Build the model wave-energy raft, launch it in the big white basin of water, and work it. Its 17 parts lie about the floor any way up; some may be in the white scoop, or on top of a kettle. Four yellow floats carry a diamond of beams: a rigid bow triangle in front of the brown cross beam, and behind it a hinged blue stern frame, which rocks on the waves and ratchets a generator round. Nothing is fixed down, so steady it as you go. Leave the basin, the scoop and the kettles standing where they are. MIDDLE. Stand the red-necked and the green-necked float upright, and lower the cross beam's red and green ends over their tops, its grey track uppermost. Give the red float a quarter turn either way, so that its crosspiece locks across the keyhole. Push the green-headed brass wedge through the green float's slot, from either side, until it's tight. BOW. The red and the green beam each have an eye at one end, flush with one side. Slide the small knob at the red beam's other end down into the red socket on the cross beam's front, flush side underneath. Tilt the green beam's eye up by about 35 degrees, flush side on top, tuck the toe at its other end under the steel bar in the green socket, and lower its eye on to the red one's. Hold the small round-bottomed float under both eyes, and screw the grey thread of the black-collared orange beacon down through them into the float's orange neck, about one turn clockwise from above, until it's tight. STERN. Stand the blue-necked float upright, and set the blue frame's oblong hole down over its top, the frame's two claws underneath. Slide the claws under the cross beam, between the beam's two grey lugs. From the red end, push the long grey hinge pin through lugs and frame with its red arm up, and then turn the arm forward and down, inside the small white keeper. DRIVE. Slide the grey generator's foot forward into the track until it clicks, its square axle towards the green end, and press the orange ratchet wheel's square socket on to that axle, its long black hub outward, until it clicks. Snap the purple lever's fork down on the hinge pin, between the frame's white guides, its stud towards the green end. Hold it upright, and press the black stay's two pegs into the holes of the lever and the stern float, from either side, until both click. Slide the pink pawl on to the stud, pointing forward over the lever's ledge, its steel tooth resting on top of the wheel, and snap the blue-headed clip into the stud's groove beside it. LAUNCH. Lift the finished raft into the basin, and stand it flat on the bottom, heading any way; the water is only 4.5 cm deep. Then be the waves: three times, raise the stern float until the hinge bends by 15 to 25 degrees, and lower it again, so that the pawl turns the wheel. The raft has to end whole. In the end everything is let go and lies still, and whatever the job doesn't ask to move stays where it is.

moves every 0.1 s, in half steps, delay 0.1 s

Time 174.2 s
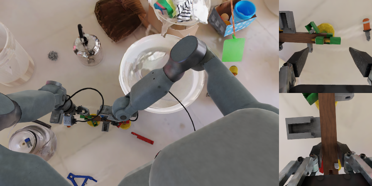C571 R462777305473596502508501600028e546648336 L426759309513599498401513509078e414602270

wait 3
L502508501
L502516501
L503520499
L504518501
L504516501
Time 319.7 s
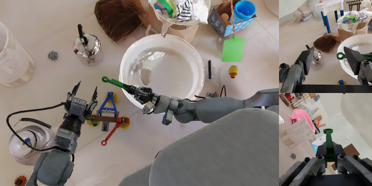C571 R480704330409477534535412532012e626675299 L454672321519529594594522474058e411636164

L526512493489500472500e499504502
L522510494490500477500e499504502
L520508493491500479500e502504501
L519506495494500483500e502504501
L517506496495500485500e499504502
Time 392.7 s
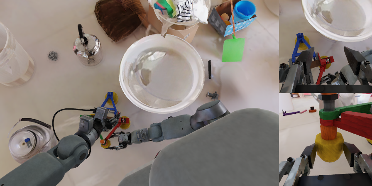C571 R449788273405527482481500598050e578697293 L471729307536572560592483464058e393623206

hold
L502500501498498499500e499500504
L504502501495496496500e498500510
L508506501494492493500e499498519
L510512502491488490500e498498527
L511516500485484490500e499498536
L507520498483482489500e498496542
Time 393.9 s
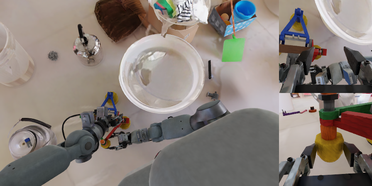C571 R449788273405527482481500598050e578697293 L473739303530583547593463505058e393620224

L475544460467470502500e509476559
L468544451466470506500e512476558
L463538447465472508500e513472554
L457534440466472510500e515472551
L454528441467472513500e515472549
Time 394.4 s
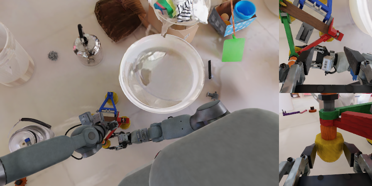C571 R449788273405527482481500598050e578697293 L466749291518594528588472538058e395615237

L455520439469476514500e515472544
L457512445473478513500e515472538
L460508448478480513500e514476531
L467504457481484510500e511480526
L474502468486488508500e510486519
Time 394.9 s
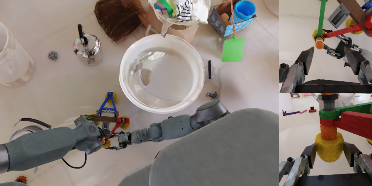C571 R449788273405527482481500598050e578697293 L455753275503600504578495562058e399608247

L483500483491494505500e506492511
L493500491e504498506
hold
hold
hold
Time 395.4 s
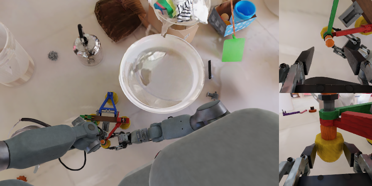C571 R449788273405527482481500598050e578697293 L453753273501600501577499564058e400608248

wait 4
L500510500500500500494
L499520502500500500494
L501524503500500500489e488542480
L500516504502500501491e483544466
L504514500501498498490
L504514501501500498493
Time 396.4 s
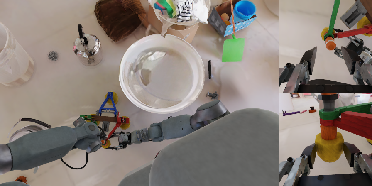C571 R449788273405527482481500598050e578697293 L452757273501600501577499564046e398614245

L501516503e493532480
L501516503e491536475
L503514499
L502512501
L500510500
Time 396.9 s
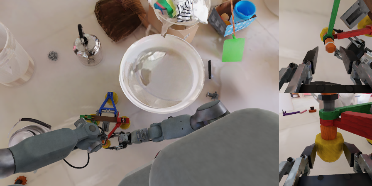C571 R449788273405527482481500598050e578697293 L452761273501600501577499564042e397619242

L501510503e495528481
L501510503e494532476
L503512499
L502510501
L500510500
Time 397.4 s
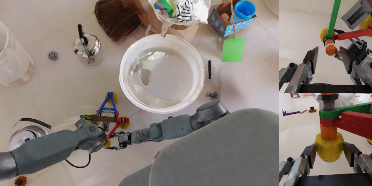C571 R449788273405527482481500598050e578697293 L452763273501600500577499564042e397623240

L501510503e498522489
L501512503e497524486
L502512501
L500506500500500500494
L500502500500500500494
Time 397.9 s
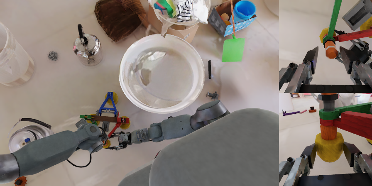C571 R449788273405527482481500598050e578697293 L452765273501600501577499564041e396626239

L501500503500500500488
L501500503500500500488
L502500501500500500488
L503500499500500500488
L503500499500500500488
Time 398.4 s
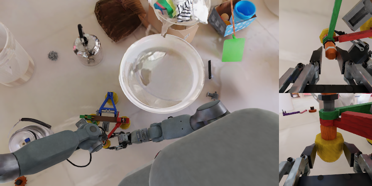C571 R449788273405527482481500598050e578697293 L452765273501600500577499564023e397626239

L502500501500500500488
L500500500500500500489
L500500500500500500494
L500500500500500500494
L500500500500500500494
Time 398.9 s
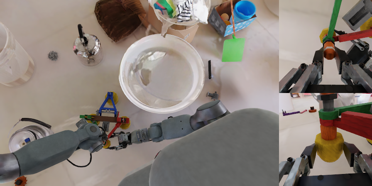C571 R449788273405527482481500598050e578697293 L452765273501600500577499564020e397627239

L501500498500500500504
Le497510486
Le497514481
hold
hold
hold
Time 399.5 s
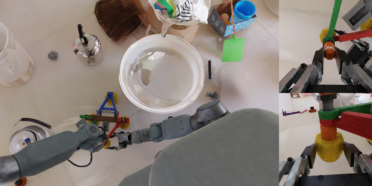C571 R449788273405527482481500598050e578697293 L452765273501600500577499564020e396628237

hold
L502500501500516500508
L500502500500530500500
L500502500500536500500
L498500499500536500500
L500500500500536500500
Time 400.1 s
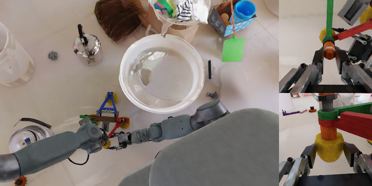C571 R449788273406527482481500598050e578697293 L453766273501600500590499544020e397626239

L500502500500536500500
L500502500500538500500
L500502500500538500500
L499502502500536500500
L499502502500536500500
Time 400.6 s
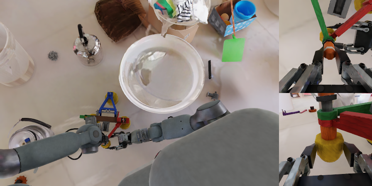C571 R449788273406527482481500598050e578697293 L452766273501600500599499511020e398623244

L499502502500536500500
L499500502500536500500
L499500502500536500500
L501502503500536500500
L502502501500536500500
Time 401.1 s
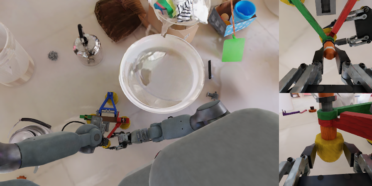C571 R449788273406527482481500598050e578697293 L452766273501600500597499478020e400620249

L502502501500538500500e520474542
L502500501500536500500e523468550
L500500500500536500500
L500500500501522498500
L500500500500506500500
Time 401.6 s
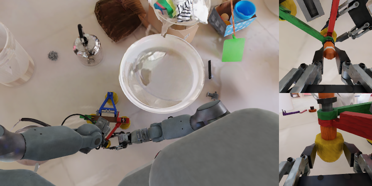C571 R449788273406527482481500598050e578697293 L452766274501600499587499450020e403615257

hold
hold
hold
hold
L502502501500546500504
L502500501501590498500
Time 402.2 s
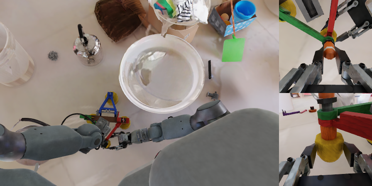C571 R449788273406527482481500598050e578697293 L452767274500600500579499439020e407613261

L500498500500604500500
L499498497500604500500e589448601
L499498497500606500500e597454598
L496498499499606502500
L498498499499604502500
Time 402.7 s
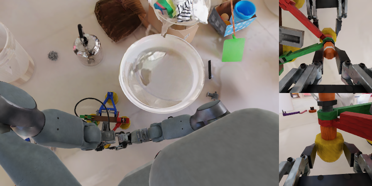C571 R448788273405527482481500598050e578697293 L453767274500600500494500400020e424605280

L498498499500606500500e570484547
R502504501 L498498499500606500500e561488537
R504504501 L500498500500604500500
R504504501 L500500500497560501500
R504504501 L500502500498514499500e482504491
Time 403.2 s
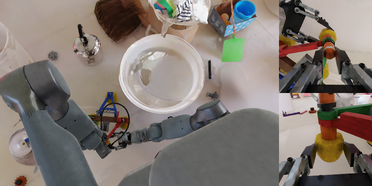C571 R448787273405526482481500598050e578697293 L453767274499600499421499439020e442602291

R504504501 L502502501500544500500e494502498
R502504501 L502502501501588498500
L500500500500560500500
L500500500500514500500e496500499
Le485500494
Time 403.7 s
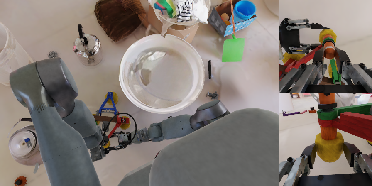C571 R448788273405527482481500598050e578697293 L453767274499600500403499474020e445602293

hold
hold
hold
L502498501500544500490
L502498501500586500490
L500500500500598500490e493500497
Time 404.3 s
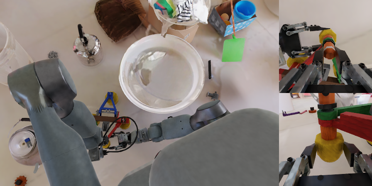C571 R448787273405527482481500598050e578697293 L453767274499600500400499496020e445602293

L502500501500598500490e485500494
L502498501500598500490
L502498501500598500490
L503498499500598500490e493500497
R502504501 L503498499501596498490e485500494
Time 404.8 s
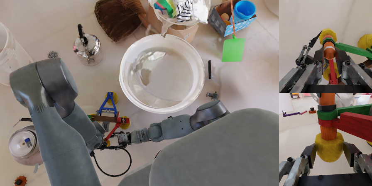C571 R448787273405526482481500598050e578697293 L453767273499600501446499584020e445602293

R504504501 L504500500501598498490
R504504501 L504500500500598500490
R504504500 L504502500500556500490e478502489
R504506500 L505504498500512500490e456504481
R504504501 L506502500499540497490
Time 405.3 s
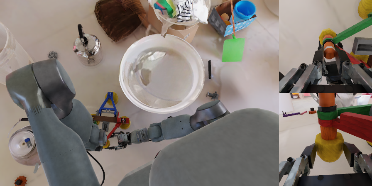C571 R448787273405526482481500598050e578697293 L452768273499600501504499600020e444603293

R504504501 L506500500499584497490
L503500499500600500490
L503500499500598500490e489500496
L503500497500556500490e473500487
L503500497500512500490
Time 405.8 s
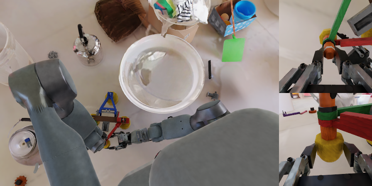C571 R448787273405526482481500598050e578697293 L452768273500600501571499571020e444603293

L503500497
L503500497e486500492
Le486500492
hold
hold
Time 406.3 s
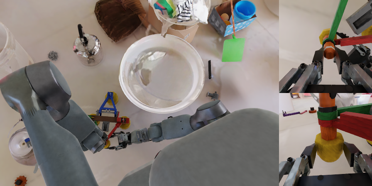C571 R448787273405527482481500598050e578697293 L452768273500600501571499571020e441603291

hold
L503500499498500499514
L503500499498500499514
L500500500501500498510
L496500505
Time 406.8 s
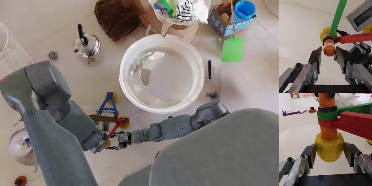C571 R448788273405527482481500598050e578697293 L453768273501600500571499571031e440603291

L494500504
L497500503
hold
L499502504500454500500
L499500502500410500500
L506500502501394498500
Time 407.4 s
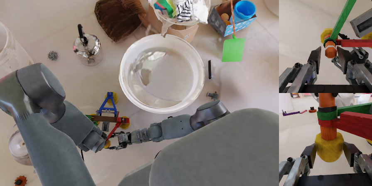C571 R448788273405527482481500598050e578697293 L452768273500600501553500585031e435604287

L510500502501396498500e395530418
L510502502501396498500e405536418
L511502504501394498500
L509500504501396498500
L507500505503394499500e449536433
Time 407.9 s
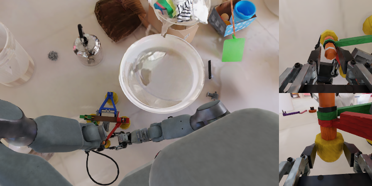C571 R448788273405527482481500598050e578697293 L453768273499600500450500587031e411611268

L507502503503440499500e480518473
L505500504503488499500
hold
hold
hold
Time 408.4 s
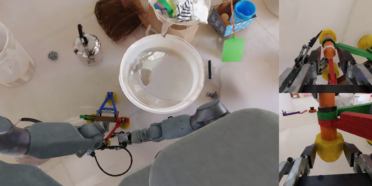C571 R448788273405527482481500598050e578697293 L453768274499600501429499571031e406615261

hold
L502500501500500500468
L500500500500500500468
L500500500500500500479
L503500499500500500481
L503500499500500500481
